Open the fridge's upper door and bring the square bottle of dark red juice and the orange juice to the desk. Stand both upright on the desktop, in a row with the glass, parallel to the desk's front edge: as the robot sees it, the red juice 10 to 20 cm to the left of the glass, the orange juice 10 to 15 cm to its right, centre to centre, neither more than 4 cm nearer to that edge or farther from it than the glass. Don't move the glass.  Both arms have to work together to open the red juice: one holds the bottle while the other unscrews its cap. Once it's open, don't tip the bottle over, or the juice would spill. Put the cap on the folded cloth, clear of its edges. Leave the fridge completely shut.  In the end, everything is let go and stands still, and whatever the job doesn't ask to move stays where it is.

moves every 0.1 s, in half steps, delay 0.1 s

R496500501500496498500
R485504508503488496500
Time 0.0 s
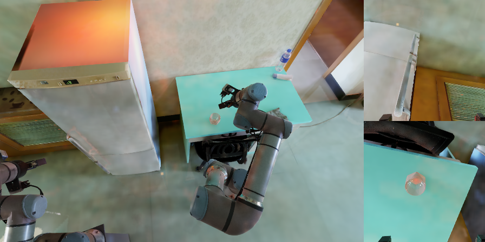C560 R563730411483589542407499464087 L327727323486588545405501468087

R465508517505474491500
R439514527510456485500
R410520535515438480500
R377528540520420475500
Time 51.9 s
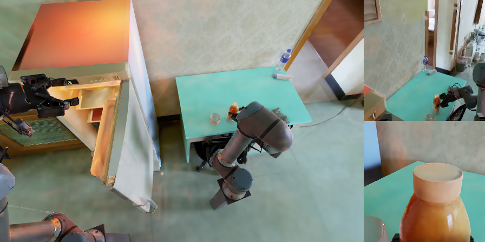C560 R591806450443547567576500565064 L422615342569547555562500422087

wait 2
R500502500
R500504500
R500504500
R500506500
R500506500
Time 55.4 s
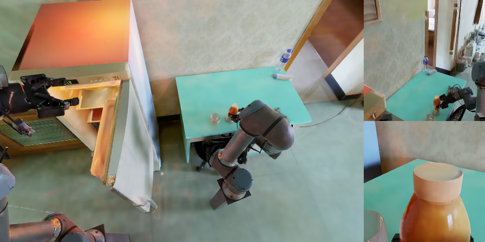C560 R591809450443547567576500565064 L422615342569547555562500422087

R498502500500500500524
R500502500500500500523
R500502500500500500506
hold
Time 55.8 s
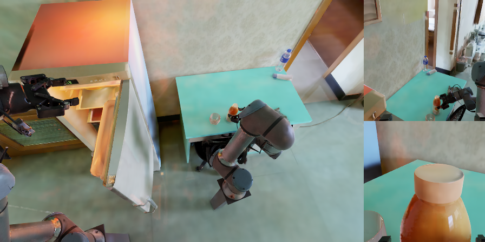C560 R591809450443546568576499565087 L422615342569547555562500422087

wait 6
R503482494
R507464491
R512434486
R517412480
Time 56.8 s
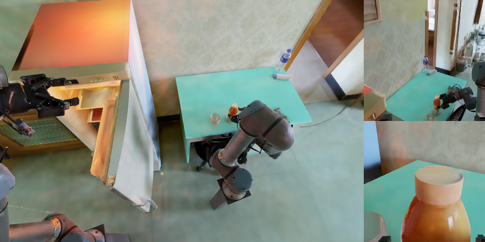C560 R591807449443546567576500565087 L422615342569547555562500422087

R520382477
R520362475
R516342474500502500460
R510330475500504500460
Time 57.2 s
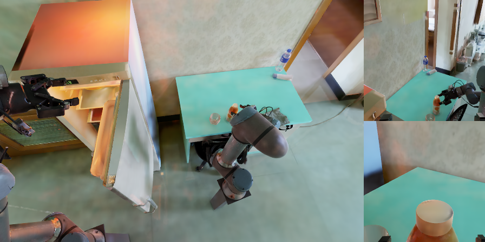C560 R594795447443546568576500565087 L422615342569547555562500422087

R485328479500510500460
R462330484500518500490
R437334488500526500460
R416340493500532500460
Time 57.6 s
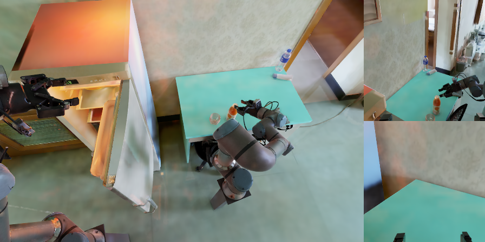C560 R592772445446547570579500561047 L422615342569547555562500422087

R404344495500534500460
R424382496500528500460
R420382496502528500460
R442416497502520500472
